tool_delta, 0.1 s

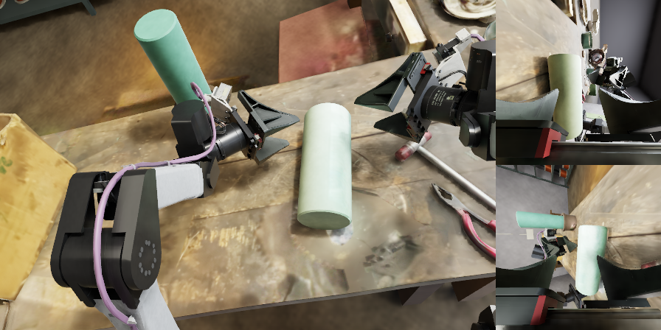R 112 553 417, -70 34 63, 44 90 0, 87. L -53 583 419, 81 23 54, 32 -95 -7, 87. Camera 701, -19 84 50, 98 22 0

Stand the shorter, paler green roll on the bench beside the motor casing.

R462544531495495507500 L481464520503499495501
